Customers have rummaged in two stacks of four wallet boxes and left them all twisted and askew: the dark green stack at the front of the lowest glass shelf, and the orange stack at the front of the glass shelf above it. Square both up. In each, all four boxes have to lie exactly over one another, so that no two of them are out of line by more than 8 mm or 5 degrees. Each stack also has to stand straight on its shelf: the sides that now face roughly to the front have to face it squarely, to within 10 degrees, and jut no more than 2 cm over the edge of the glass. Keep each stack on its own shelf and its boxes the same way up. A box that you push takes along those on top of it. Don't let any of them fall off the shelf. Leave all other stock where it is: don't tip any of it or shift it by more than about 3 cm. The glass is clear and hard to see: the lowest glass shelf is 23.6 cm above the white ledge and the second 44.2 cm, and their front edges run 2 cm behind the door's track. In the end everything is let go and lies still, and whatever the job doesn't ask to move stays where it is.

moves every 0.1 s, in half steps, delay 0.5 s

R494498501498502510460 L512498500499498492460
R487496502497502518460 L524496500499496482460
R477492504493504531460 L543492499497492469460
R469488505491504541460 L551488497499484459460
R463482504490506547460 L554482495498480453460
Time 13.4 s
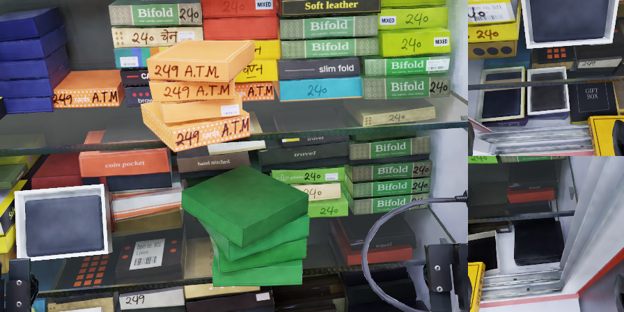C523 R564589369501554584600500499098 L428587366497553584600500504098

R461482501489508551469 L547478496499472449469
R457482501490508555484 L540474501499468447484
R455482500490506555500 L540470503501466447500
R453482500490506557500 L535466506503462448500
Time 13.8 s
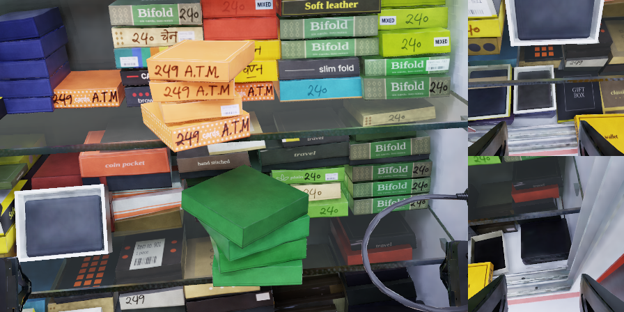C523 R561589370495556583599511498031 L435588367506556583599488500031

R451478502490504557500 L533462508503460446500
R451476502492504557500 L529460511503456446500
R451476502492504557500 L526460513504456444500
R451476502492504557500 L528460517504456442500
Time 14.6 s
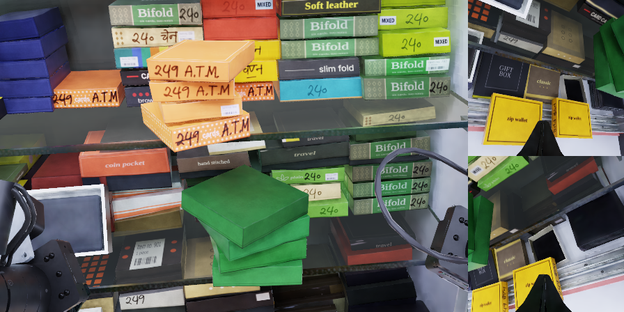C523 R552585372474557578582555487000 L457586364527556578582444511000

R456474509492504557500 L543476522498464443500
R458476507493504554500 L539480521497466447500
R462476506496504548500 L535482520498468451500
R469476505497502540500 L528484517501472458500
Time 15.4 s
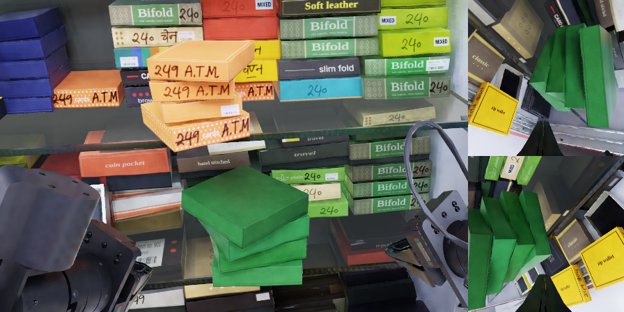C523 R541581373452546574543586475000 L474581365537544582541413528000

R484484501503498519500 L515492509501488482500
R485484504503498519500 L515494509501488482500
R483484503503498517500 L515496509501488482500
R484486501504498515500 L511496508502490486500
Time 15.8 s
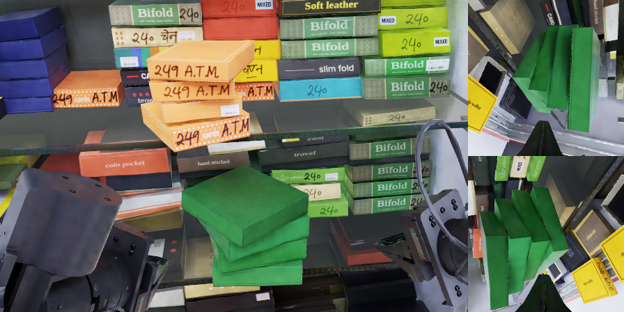C523 R539580373448542575532590472000 L477579365537540584529409531000

R488486500505498509500 L505496509502490490500
R494488501505498505500 L501496508503492494500
R494488501504496503500 L497498508503492496500
R494490499504496501500 L497498506502494498500
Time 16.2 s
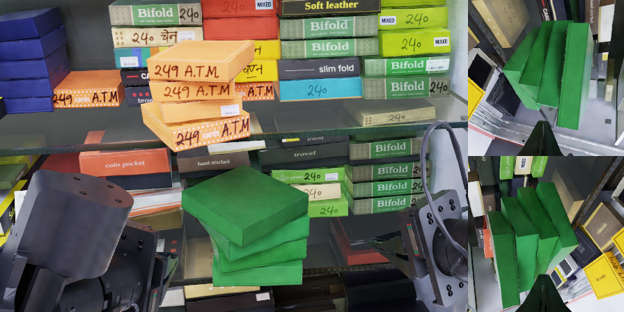C523 R537579374445538575523592470000 L480578366538537585519407532000

R494492499504496501500 L497500506
R494492499 L499502504
R496492499
R498494500
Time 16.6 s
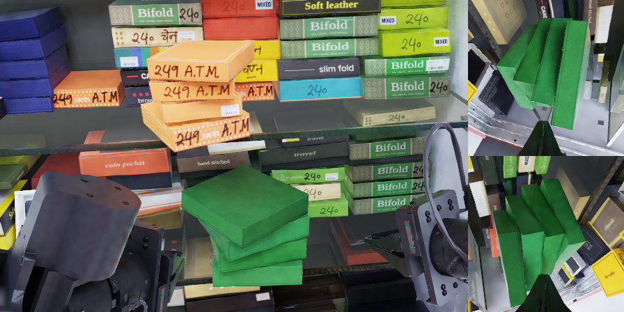C523 R536579374444536575520593470000 L481578366538536585515407533000

R498496500
hold
hold
hold
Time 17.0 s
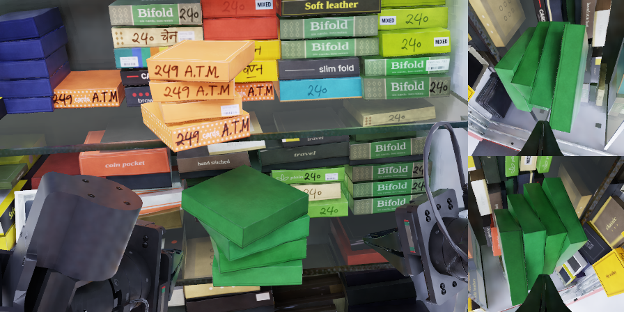C523 R536578374443535575520594471000 L481578367536535586514406532000

hold
R488500524505490507522 L502502525505494497522
R473502550510478512522 L504506549507488493522
R463506573511468518516 L506506568512484490516
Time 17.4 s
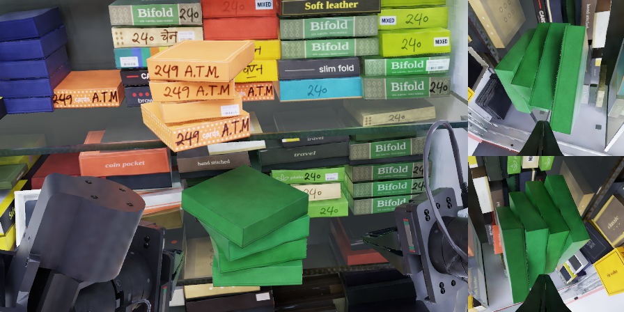C523 R535578374443535574520594471000 L481578367536535587514406532000

R461510587510466522500 L514502573514486488500
R460500589516466523500 L520492572517490487500
R457492582523464522500 L520486574519490485500
R456486578525464523500 L519482576521490483500
R455482573526462523500 L519482576521488483500
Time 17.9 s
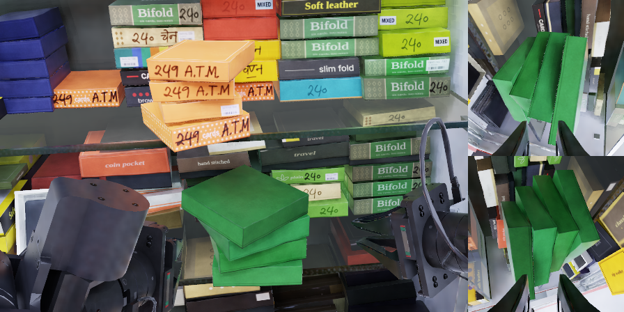C523 R532578379435530569518595476021 L480581373529533590510406532021

R459482540522474516500 L525480557518494487500
R464484508517484509500 L532476540514500490500
R477482480511494504500 L524470526512504492500
R492486476508498501500 L518472523509504495500
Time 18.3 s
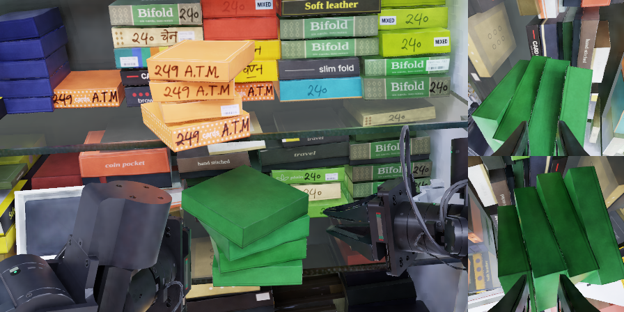C523 R527582392422522558511597479021 L481583383522528594504404528021

R502496478 L514474525507504497500
R505506481 L516474523507504497500
R507510481 L517472521507506497500
R508512479 L521472522505508497500
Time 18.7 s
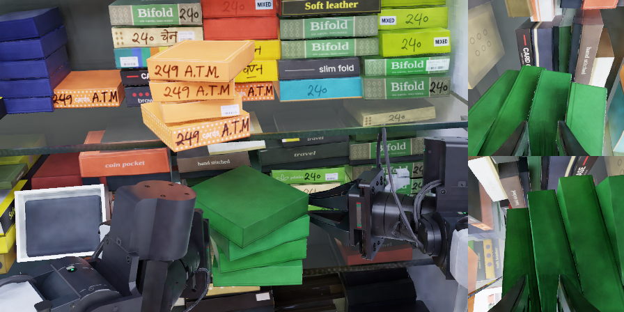C523 R520580399413511548506599489021 L486585393518522596499403523021

R503512480 L519472518505508497500
R503514484 L520470514505508497500
R515516495494498501500 L502470500507508497500
R528516505494498501500 L489470492507508497500
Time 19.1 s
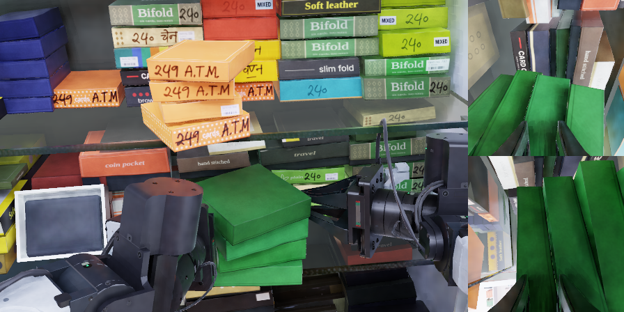C523 R520578396413509549506600492021 L486585396515521596498402522021

R525526508490508498500 L487480494507520497500
R513534508488518498500 L490496498505530497500
R503538505487526496500 L498516502502540500500
R503544507485532493500 L511524504502546500500
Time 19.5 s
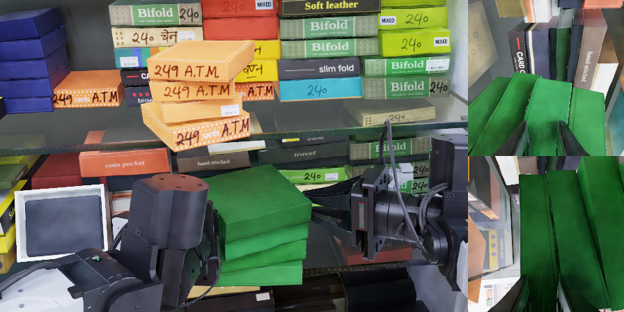C523 R520578395413508549506600493021 L487586398515522596498403522021

R506546511483536495500 L522520500504552501500
R511552518481540495500 L525512498507554497500
R502546513482532497500 L537496496507544497500
R495536507486524498500 L549482496509534497500
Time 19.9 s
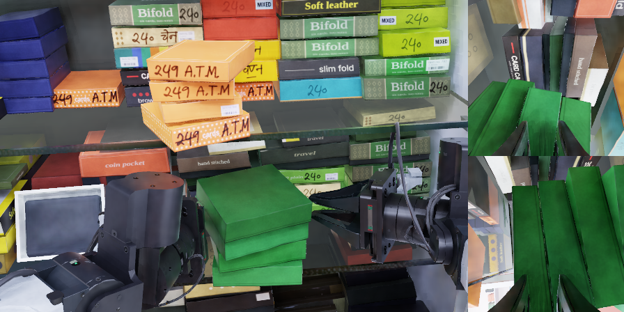C523 R523580395415510551505599490021 L483585399520520596497402521021

R498524500490518498500 L551474501511524498500
R501522494492514499500 L539476509509516497500
R506522491492510499500 L526468513511510498500
R506522489492508499500 L520462514511508496500
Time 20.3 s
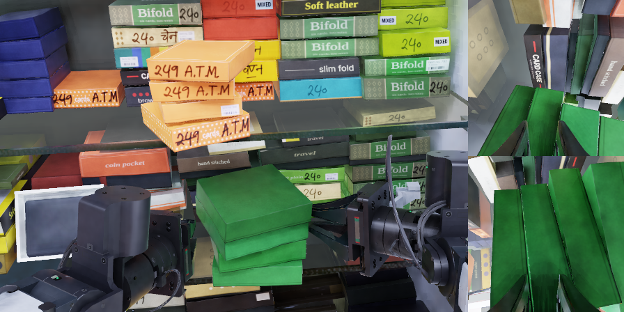C523 R521584395421514560506599485021 L481592401536524590501403525021

R506522489492506499500 L520456514513508496500
R504522487492506499500 L520454516513506496500
R502522490490504498500 L520452512513506496500
R499524492490504498500 L519450509513506494500
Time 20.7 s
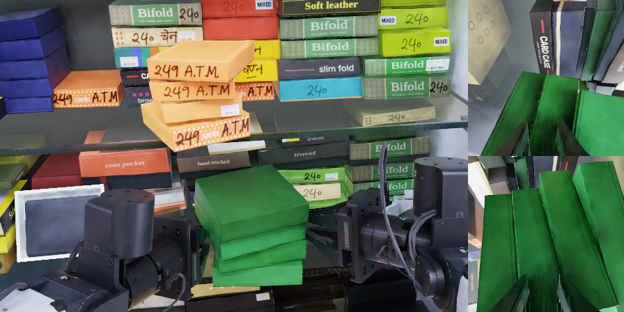C523 R520585394426515565506598483021 L487595402544525586504404526021

R514524498490502500500 L502450502515508495500
R530522501492502501500 L486450498515508495500
R524528516494502497479 L490456486516508499479
R511532528499504494479 L498464475516508501479
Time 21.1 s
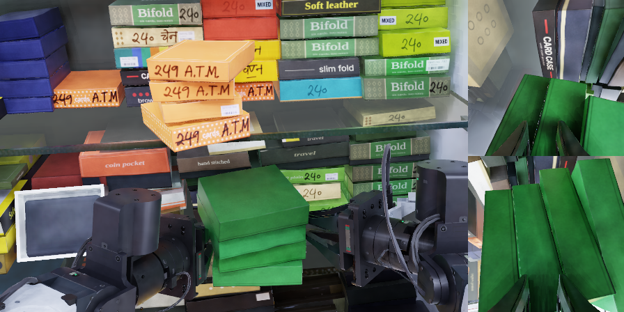C523 R520584393427515566506598483021 L488596404544526586504404527021

R496532534501502492492 L507480471513508504492
R498522524505502493500 L508492479509508506500
R502516525508506491500 L505494485509506506500
R504516523508508491500 L502490486509504506500
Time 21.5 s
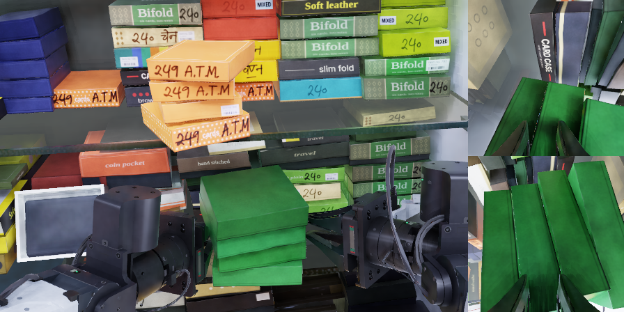C523 R524585393428516568505598482008 L486594404544524587503403525008

R503518527506508491500 L503490484510502504500
R505520527505508493500 L503486484510502504500
R505520527505508493500 L502488486510502504500
R506518525505508493500 L500488488510502504500
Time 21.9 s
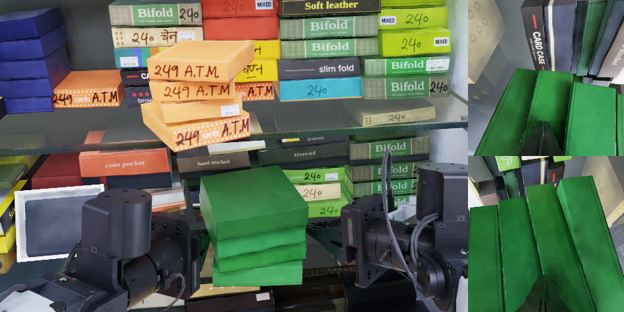C523 R522588397427517566507598481000 L487594401546522586506403522000

R506518521505508493500 L500488490510502504500
R507516516503508492500 L499486492510502504500
R508516512503506494500 L501482496510502502500
R507516509503506494500 L501482496508502501500
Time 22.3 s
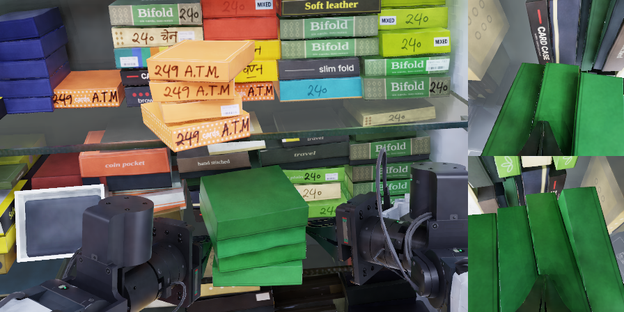C523 R521589399428518567508598483000 L487595399546522586507403521000

R507516507501506496500 L501482496508502499500
R507516507501506496500 L503482496508502499500
R507516507501504496500 L500484498506502499500
R505514505 L502490498
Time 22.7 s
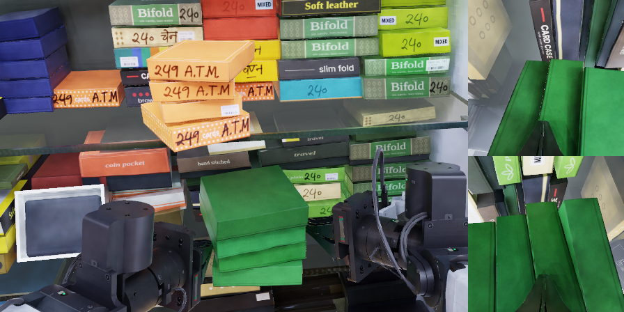C523 R521589401429517568509598485000 L487596398545523586509403521000

R503508505 L500494500
R504504503
hold
hold
